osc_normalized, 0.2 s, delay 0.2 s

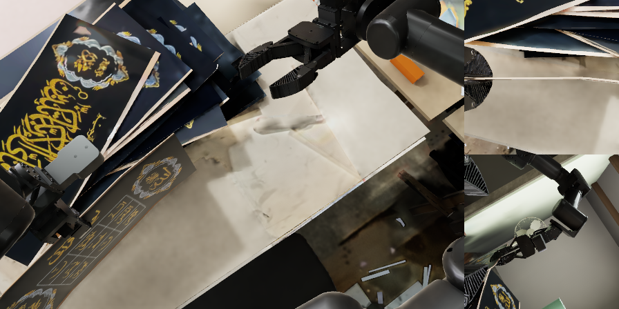R 407 -216 379, -8 99 13, 85 13 -51, 80. L 397 181 256, -8 -3 -100, -97 -22 9, 2. Camera 185 -15 1021, 21 -14 -97, -56 -83 0

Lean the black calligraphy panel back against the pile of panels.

[0.000, 0.000, 0.000, 0.000, 0.000, 0.000, -0.53, 0.066, 0.003, -0.019, 0.000, 0.000, 0.000, 1.00]
